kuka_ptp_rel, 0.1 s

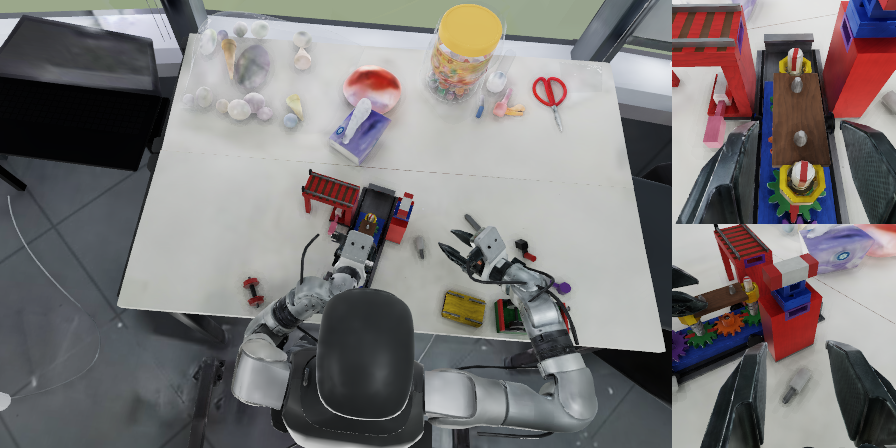R joints -5 -84 1 -15 71 13 34, 298 -172 159, 61 70 -38, 75 -66 0, 33. L joints -34 14 -31 -35 -71 59 76, 296 -1 103, 84 -21 -50, -25 -97 -2, 45. Camera -41 37 993, 39 2 -92, 9 -100 2

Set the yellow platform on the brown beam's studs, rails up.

R: GRIP(33.2)
L: PTP_REL {A1 -0.06, A2 -0.10, A3 -0.01, A4 0.11, A5 0.02, A6 0.02, A7 0.06}
L: GRIP(46.1)
